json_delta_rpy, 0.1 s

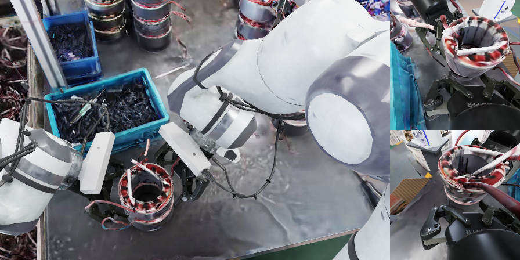R 344 -59 44, -26 64 -72, 92 38 0, 88. L 347 27 43, -26 -62 -74, -92 39 0, 88. Camera 6 2 884, 49 -19 -85, -29 -96 4

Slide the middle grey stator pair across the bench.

{"right": {"position": {"x": -0.9, "y": -2.3, "z": 1.3}, "rotation": {"roll": 0.5, "pitch": 0.0, "yaw": -0.1}}, "left": {"position": {"x": 0.6, "y": -4.0, "z": -0.3}, "rotation": {"roll": -0.3, "pitch": -0.1, "yaw": 0.2}}}
